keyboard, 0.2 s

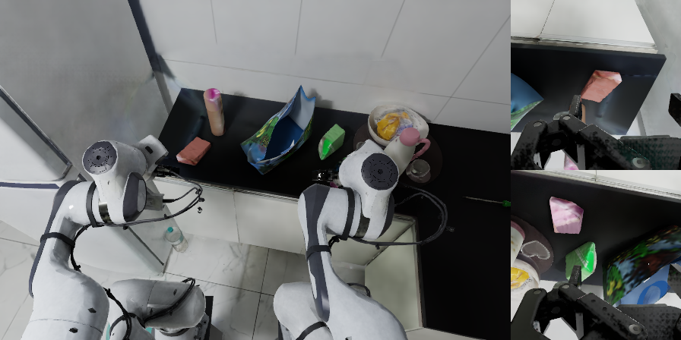R 228 775 464, 1 87 49, -100 1 -1, 88. L -301 803 495, 2 89 45, -100 -1 7, 87. Camera 1087, -1 85 53, 100 1 0

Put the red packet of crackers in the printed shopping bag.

L> d5 f16 w26 k2 e2 j1
